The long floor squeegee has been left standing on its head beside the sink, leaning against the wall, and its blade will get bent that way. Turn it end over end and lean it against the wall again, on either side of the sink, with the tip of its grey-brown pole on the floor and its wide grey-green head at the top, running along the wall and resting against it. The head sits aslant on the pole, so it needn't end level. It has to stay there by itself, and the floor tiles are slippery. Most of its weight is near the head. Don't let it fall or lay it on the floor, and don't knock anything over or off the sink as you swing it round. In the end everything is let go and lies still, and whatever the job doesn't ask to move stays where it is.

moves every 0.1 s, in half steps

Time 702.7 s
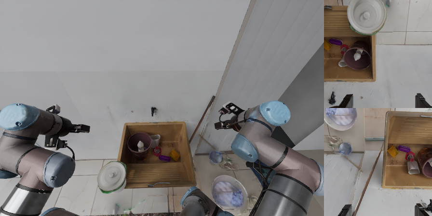C546 R582647357496587549400500493088 L403645347499588548400501496088

R508518523515496510500
R516536544530494517500
R530576583536492522500
R543608615538492522500
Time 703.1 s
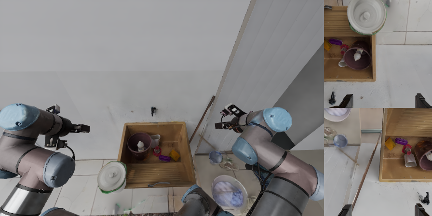C546 R584651362490582556401495491088 L403645347499588548400501496088

R551636638536492520500
R556658648532492519500
R554672650532492519500
R552680650530494519500
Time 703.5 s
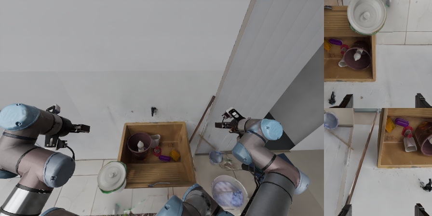C546 R591668380482572567402488486088 L403645347499588548400501496088

R546686645530494519500
R542690643530494517500
R539692638529494517500
R535696636529492517500
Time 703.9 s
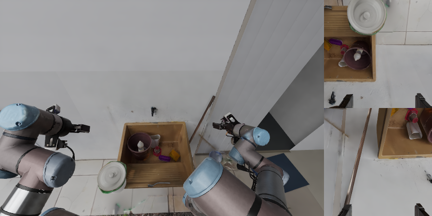C546 R597691398475561575403483482088 L403645347499588548400501496088

R531700634527492517500
R529702631527492517500
R526706629527494517500
R524706627527494515500
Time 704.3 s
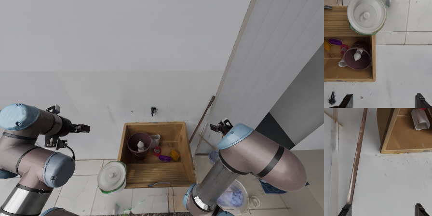C546 R602714415469551580405479477088 L403645347499588548400501496088

R520710625525494514500
R516712622523494514500
R510716620521494512500
R507718617519496512500
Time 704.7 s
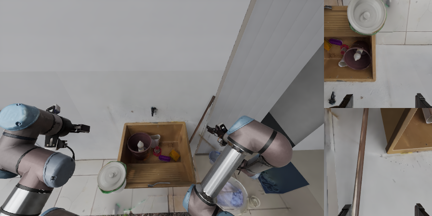C546 R605739430465541584407476473088 L403645347499588548400501496088

R501720615517496510500
R497720612515496510500
R489722609511498507500
R484722607509498507500
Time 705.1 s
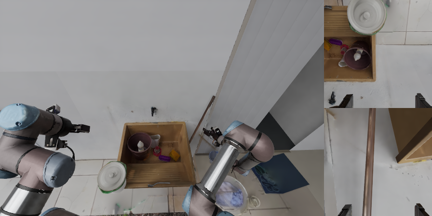C546 R605765444462534586408474470088 L403645347499588548400501496088

R477704596506498505500
R474688586
R473654568
R475624554
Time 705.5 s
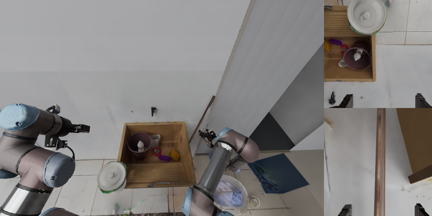C546 R603786454461532586409473469088 L403645347499588548400501496088

R480584536
R488552523
R493530511
R495516506
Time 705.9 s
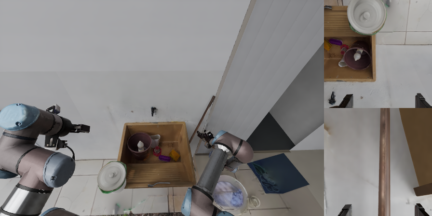C546 R600795458461532586409473469088 L403645347499588548400501496088

R498508502
R498506500
hold
hold
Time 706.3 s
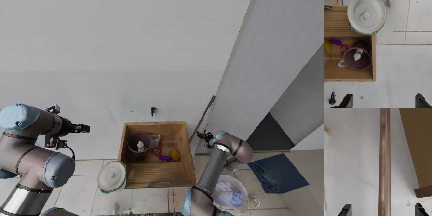C546 R600796458461532586409473469088 L403645347499588548400501496088

hold
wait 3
R488512515
R475526530
R465534551498500500486
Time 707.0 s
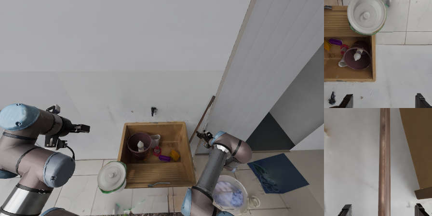C546 R599798460461532586409473469088 L403645347499588548400501496088

R460538564498500502486
R461532569498500502472
R465526569498500502472
R472518560498500500470
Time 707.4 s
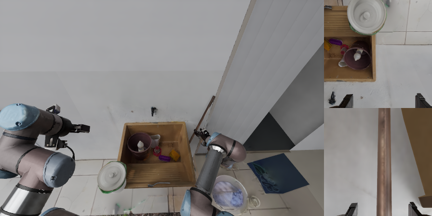C546 R595801467461532586409473469073 L403645347499588548400501496088

R477512550498500500476
R485506535500500500460
R490504521500500500460
R495500510500500500460
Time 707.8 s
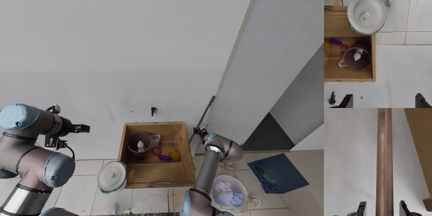C546 R592803472461533586409473469045 L403645347499588548400501496088

R500498504500500500460
R500498500500500500460
R502496498500500500473
R502496498500500500477
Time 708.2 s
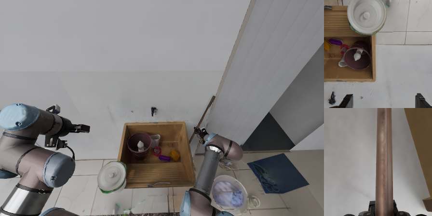C546 R592802472461532586409473469023 L403645347499588548400501496088

R502496498500500500477
R502496498500500500477
R502496500
R502496500
R502496500
R502496502
R502496502
hold
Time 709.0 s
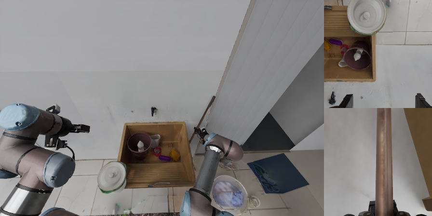C546 R592802472461533586409473469023 L403645347499588548400501496088

hold
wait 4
R503484492
R506468482
R511434465504500498490
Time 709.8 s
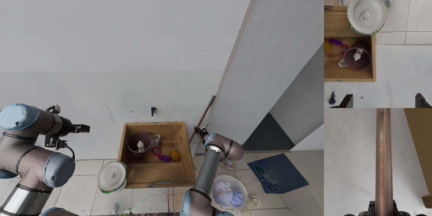C546 R593800472461532586409473469023 L403645347499588548400501496088

R517406451506500499490
R527368432508500497490
R536338417511500495490
R545318406511502493490
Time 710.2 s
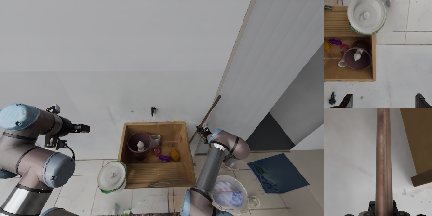C546 R596786465461530587409475468023 L403645347499588548400501496088

R552306399511502491490
R562300396511502489490
R570298396511504489490
R582300397509504487490
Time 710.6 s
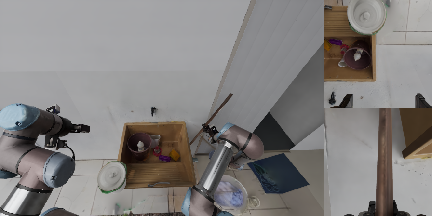C546 R603762453463528589407480468024 L403645347499588548400501496088

R588304400509504487490
R602310403508506485490
R614316407506506484490
R627324414506506484490
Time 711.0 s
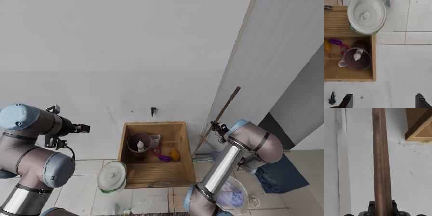C546 R616739442467527591406487469024 L403645347499588548400501496088

R640330421506508484490
R650336428504508484490
R659340435504508484490
R662340441502510482490
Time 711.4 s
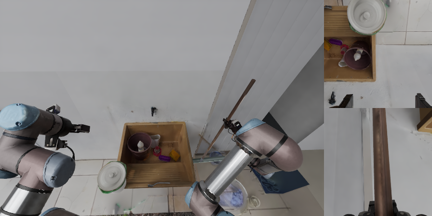C546 R634718433472527592404494472024 L403645347499588548400501496088

R662338445502510482490
R653330451502512484490
R647320454502512484490
R629308456499512486490
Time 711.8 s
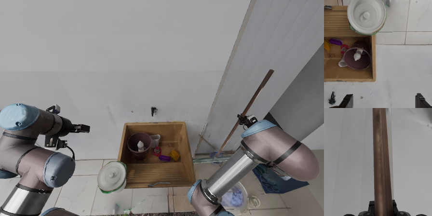C546 R653698428478528593403501477024 L403645347499588548400501496088

R611296459499512488490
R588286460499512490490
R568278462499512492490
R550272465499512492490
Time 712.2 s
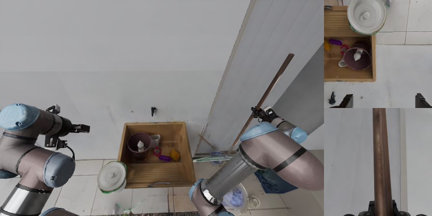C546 R664673423484529594402505482024 L403645347499588548400501496088

R536268465499512494490
R523266466501512494490
R517266466500512496490
R511264467500510498490
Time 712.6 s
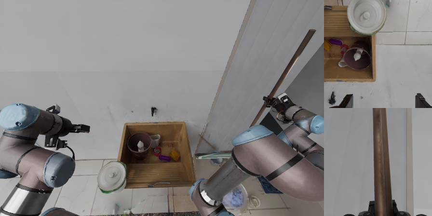C546 R668645419489530595401507487024 L403645347499588548400501496088

R507264469500510498490
R507264469500510498490
R507264469500510500490
R507264469500510500490
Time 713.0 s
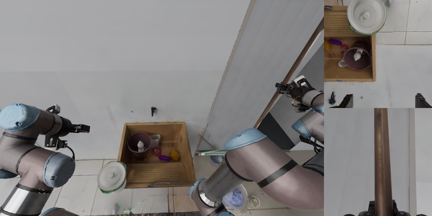C546 R669616416493530595401508491023 L403645347499588548400501496088

R509264471500508500490
R505264470500508502490 L516502504520510496500
R503264470500508502490 L534502505541522494500
R491264471500508504490 L565508508543524492500
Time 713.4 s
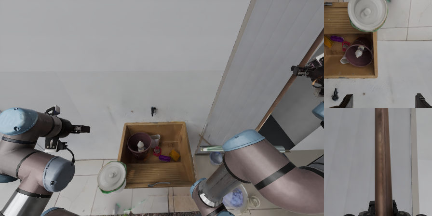C546 R670588412496530595400507494023 L404645347502584554400502500088

R483266470500508504490 L592512509541522494500
R456276474501506506490 L627518512537520494500
R434286476501506508490 L655522517535518495500
R389318479501504510490 L677526521535520493500
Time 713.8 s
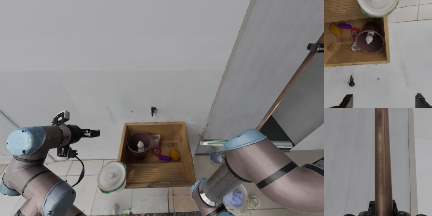C546 R666560409499529596400506497023 L418647349509575566400504509088

R351348483501504512490 L689528524537520494500
R316394488503502512490 L696530527539522492500
R288426489503502512490 L698530529543522492500
R276462494503500510490 L700532531545524492500
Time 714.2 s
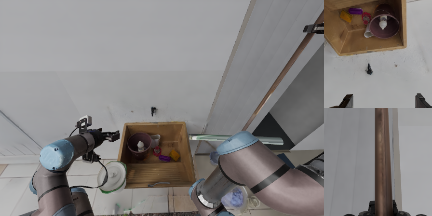C546 R645545407498528596400501498023 L441651353517563576402504519088

R269490496503500510490 L700532535547524491500
R267510497501498510490 L697534539547526491500
R267522497501498508490 L695536543549526491500
R267532497501498508490 L692540547549528491500
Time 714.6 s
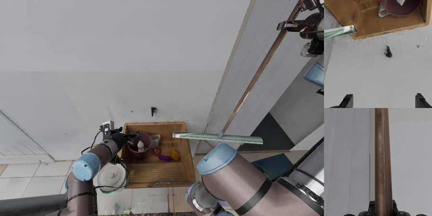C546 R617544407497528596400497498023 L465654358528546584405503530088

R267538497501498508490 L688542552551528493500
R267542497501498508490 L683546560551528493500
R267546497501498506490 L682548568553528493500
R267548495501498506490 L685554580553528493500
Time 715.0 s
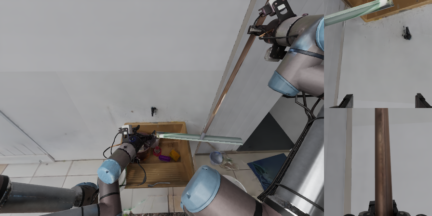C546 R592548407495527596400494497023 L484658363537531588408500539088

R267548495501498506490 L686560592553528491500
R281546495 L684564608551526491500
R296544494 L681570620547524493500
R324538495502498504490 L657572622539518494500
